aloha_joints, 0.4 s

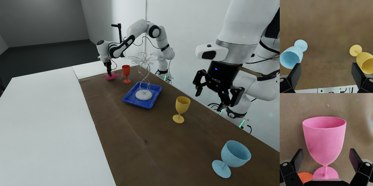R joints 7 25 -19 -97 -4 112 16, 608 -552 72, -18 -18 -97, -38 -89 24, 87. L joints -1 0 -2 -90 -2 90 6, 552 423 336, -2 -3 -100, -9 -100 3, 88. Camera 936 569 616, -43 -69 -58, -85 53 -1
[-0.015, -0.004, -0.028, -1.573, -0.031, 1.565, 0.110, 1.00, 0.116, 0.438, -0.338, -1.694, -0.070, 1.958, 0.274, 0.99]

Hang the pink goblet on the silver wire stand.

[-0.015, -0.004, -0.028, -1.573, -0.031, 1.565, 0.110, 1.00, 0.107, 0.461, -0.334, -1.744, -0.071, 2.046, 0.276, 1.00]
